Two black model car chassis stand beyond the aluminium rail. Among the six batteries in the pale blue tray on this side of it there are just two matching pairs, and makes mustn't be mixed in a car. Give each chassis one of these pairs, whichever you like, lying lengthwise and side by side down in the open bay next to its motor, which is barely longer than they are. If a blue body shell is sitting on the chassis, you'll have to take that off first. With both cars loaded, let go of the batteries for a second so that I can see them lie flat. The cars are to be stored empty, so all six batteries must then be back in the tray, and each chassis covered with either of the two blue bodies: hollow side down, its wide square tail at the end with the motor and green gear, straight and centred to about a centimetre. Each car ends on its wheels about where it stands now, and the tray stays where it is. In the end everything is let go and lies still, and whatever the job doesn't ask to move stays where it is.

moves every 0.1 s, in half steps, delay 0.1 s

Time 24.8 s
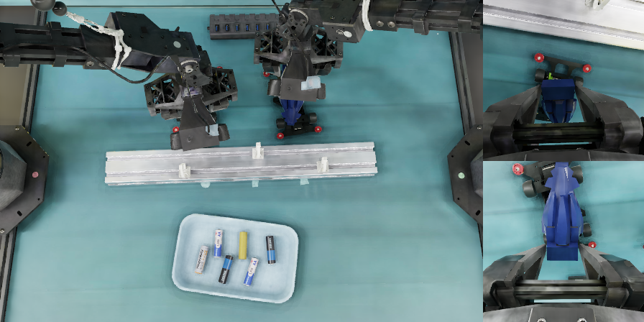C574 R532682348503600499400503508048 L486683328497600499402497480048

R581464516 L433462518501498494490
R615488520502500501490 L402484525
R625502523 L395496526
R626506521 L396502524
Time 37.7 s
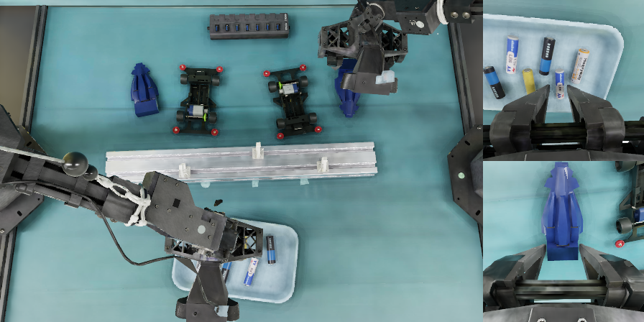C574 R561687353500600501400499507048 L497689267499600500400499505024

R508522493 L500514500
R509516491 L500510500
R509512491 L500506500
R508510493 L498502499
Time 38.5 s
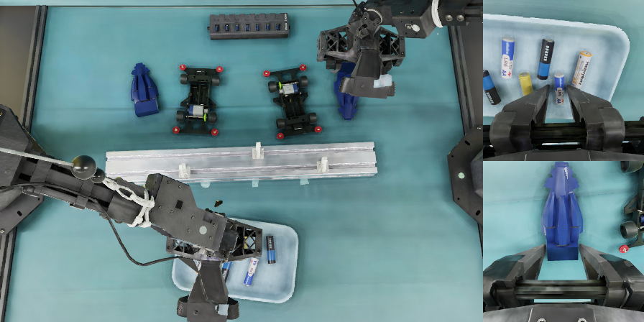C574 R561690353500600501400500507048 L497692267499600500400499505024

R502502496
hold
hold
hold
R500500500500500500514 L501498498500500500476
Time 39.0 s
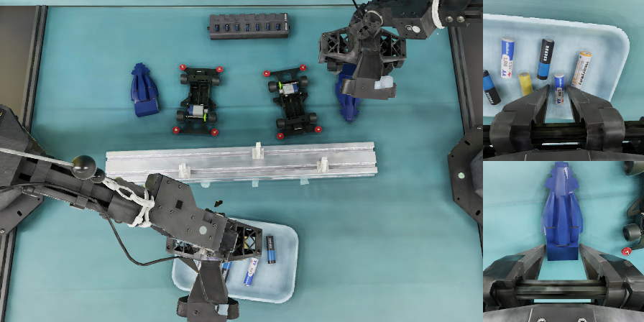C574 R561691353501600501400500507048 L497692267499600500400499505024

R500500500500500500511 L501498498500500500476
R500500500500500500508 L500498500500500500489
L502498501501500498489
L503498499501500498489
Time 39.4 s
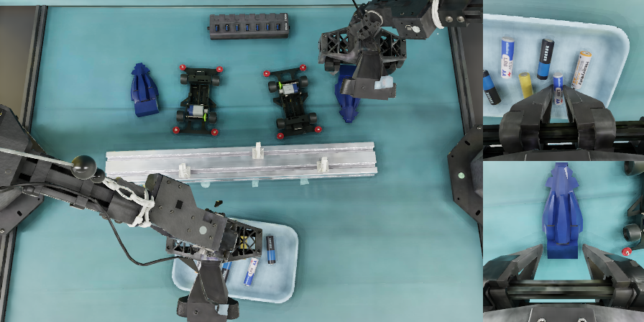C574 R562691353501600501400501507057 L497692267499600500400499505012

hold
R496490503500500500507 L505488498
R493480505500500500507 L509478496
R491462509502500501505 L512462495
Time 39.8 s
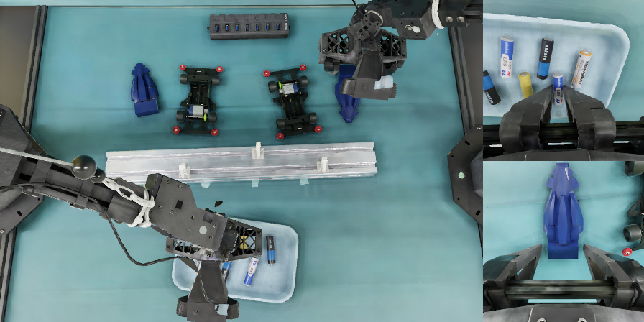C574 R562691352501600500400501507062 L497692267499600500400499505012

R487444512 L515446496
R483418507504500504500 L514420498497500496490
R481402502504498504500 L513400500496500494490
R469396464504496504500 L507382526492500494490
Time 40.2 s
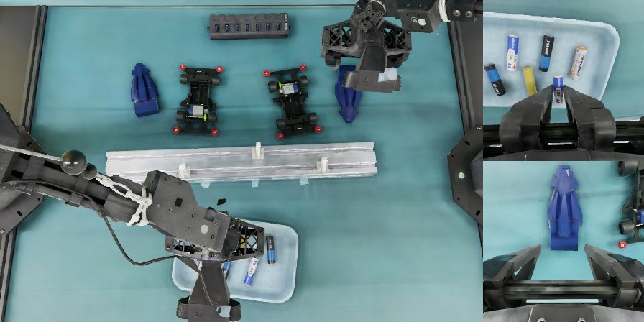C574 R562683352503600499400503507064 L497685267497600501400497505012

R453398429504496504500 L502374555492500494490
R433422388504494506500 L493400604489496495490
R423446367504492506500 L485430636487496494490
R423468354502490505500 L475464656488496496490
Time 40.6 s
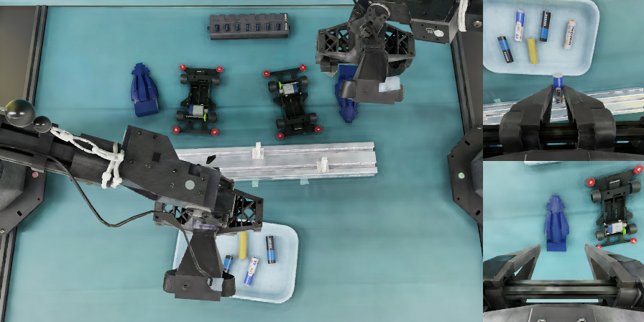C574 R555670339503600500400503506064 L496668277498600496400499507012

R423476351503490504500 L467482663487496498490
R423478351502492505461 L466490657487498500490
R423482351502492505461 L466496657487496500490
R423490350500492504474 L465506655488496501490
